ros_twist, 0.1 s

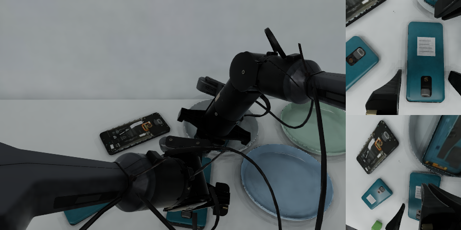R 423 -41 59, 12 32 -94, -15 -93 -34, 5. L 325 -12 23, 42 -9 -90, -18 -98 1, 92. Camera 27 20 524, 72 -1 -69, -1 -100 0

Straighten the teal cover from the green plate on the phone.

right_twist: {linear: {x: 0.003, y: -0.002, z: -0.006}, angular: {x: 0.00, y: 0.00, z: 0.00}}
right_gripper: {position: 0.005}
left_twist: {linear: {x: 0.000, y: 0.000, z: 0.000}, angular: {x: 0.00, y: 0.00, z: 0.00}}
left_gripper: {position: 0.093}
